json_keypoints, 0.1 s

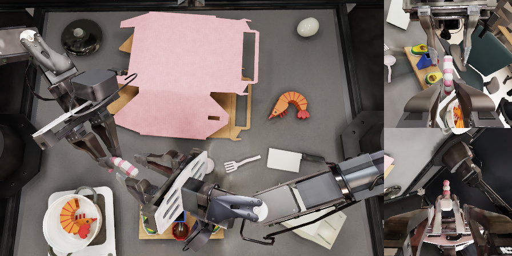R -60 98 234, 29 87 -39, -67 48 57, 41. L -43 134 220, -73 -47 -49, -68 48 55, 13. Camera -107 -8 698, 24 1 -97, -1 -100 -1
{"right": {"points": [-94.7, -6.7, 280.8, -39.6, 83.4, 216.4, -79.8, 112.5, 250.9]}, "left": {"points": [45.5, 190.3, 278.4, -53.8, 141.6, 229.0, -31.4, 125.6, 210.7]}}

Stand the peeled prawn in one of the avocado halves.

{"right": {"points": [-95.1, -7.5, 280.2, -36.9, 80.7, 213.9, -82.1, 113.6, 253.4]}, "left": {"points": [43.8, 188.8, 278.5, -52.2, 137.7, 226.7, -38.8, 127.9, 215.5]}}
